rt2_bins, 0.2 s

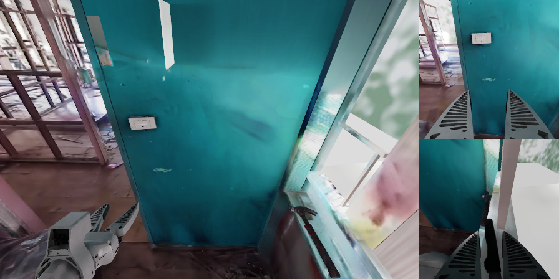R 142 -552 1025, 82 9 -56, 11 -99 0, 47. L 369 278 1200, 93 2 -35, 4 -100 2, 77. Base. Camera 58 29 1644, 84 -1 -54, 0 -100 3

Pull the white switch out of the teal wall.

0 128 128 128 128 128 128 144 147 133 132 102 123 134 81 128 128 128
